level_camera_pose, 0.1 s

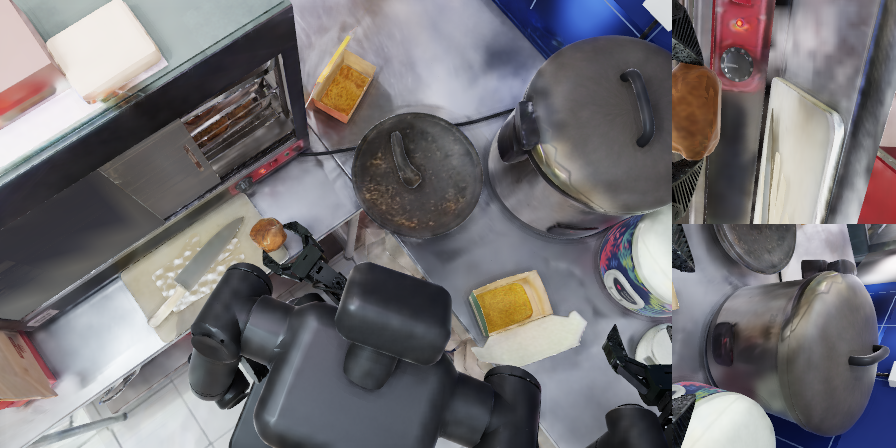R 566 1012 62, 4 57 82, 100 -3 -2, 95. L -166 1315 288, -74 36 57, -59 6 -81, 74. Camera 1428, 0 97 24, 100 0 0
R641753266504557582600497498095 L459829322426536557441506419074

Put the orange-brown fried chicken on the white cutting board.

L458835318424537554445507417063
